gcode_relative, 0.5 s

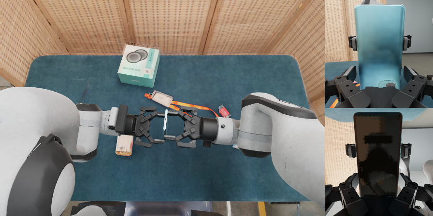R 360 -10 254, 1 100 0, -100 1 0, 72. L 360 1 206, 0 -100 0, -100 0 0, 85. Camera 162 -9 908, 36 4 -93, 10 -99 0

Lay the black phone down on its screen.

T1 G91 G1 X0.0 Y0.0 Z0.0 A0.0 B0.0 C0.0 S31.9
T2 G91 G1 X0.2 Y0.4 Z-0.1 A0.0 B0.0 C0.0 S41.3
